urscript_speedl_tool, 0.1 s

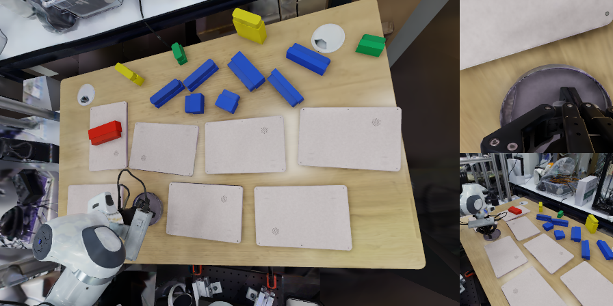R -484 685 -128, 3 100 0, -37 0 -93, 2. Camera 700, -28 95 11, 96 28 0

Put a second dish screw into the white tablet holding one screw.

speedl(in_tool([-0.011, 0.002, -0.081, -0.08, -0.09, 0.21]), a=5)
rq_move(255)
